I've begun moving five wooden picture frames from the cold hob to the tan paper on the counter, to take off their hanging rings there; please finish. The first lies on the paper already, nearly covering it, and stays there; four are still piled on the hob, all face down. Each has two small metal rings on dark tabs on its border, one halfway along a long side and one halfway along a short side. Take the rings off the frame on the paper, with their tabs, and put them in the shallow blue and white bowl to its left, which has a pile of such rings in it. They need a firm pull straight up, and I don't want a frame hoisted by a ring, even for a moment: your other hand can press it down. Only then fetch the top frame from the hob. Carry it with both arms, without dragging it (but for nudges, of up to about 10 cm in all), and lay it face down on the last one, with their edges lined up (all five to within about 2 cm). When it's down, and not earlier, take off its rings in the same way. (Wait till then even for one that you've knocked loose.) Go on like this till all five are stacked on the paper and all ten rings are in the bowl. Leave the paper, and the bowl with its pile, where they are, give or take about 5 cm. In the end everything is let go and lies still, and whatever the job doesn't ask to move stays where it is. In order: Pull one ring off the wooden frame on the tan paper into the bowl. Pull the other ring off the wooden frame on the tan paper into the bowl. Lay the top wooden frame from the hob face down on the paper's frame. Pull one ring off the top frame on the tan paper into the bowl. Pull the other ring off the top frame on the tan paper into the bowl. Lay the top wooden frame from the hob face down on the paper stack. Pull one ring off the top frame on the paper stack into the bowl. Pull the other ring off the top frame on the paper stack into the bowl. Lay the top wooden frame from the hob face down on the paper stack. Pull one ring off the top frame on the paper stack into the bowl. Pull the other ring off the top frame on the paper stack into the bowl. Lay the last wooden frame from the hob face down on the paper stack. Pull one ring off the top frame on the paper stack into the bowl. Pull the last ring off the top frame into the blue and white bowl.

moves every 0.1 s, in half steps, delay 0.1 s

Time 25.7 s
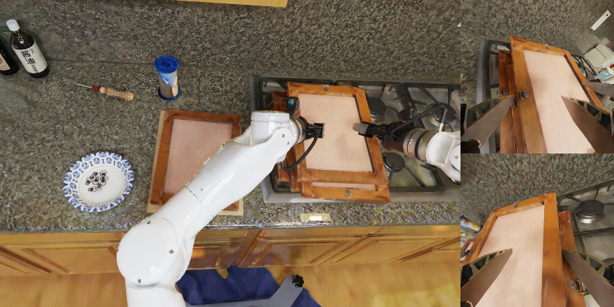C559 R624684382469566568593535508086e666630254 L578685380552564557585458469086e485649279

R472482501504494504500 L525480490502504496500
R472482501504494504500 L525480490500506496500
R472484499501496506500 L527480490500506496500
R474484500501496506500 L527478490503504494500
R474484502504496504500 L527478490503504494500
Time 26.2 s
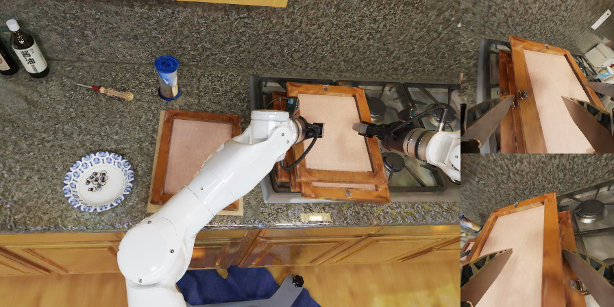C559 R623684382469566569593536508086e666630255 L578685381552564557586458469086e485649279

R474484502504496504500 L527480488503504494500
R474484500502494504500 L527480488503504494500
R474486498502494504500 L527480488502506496500
R472484499502496504500 L527478490502506496500
R472484499504496504500 L527478492503504494500
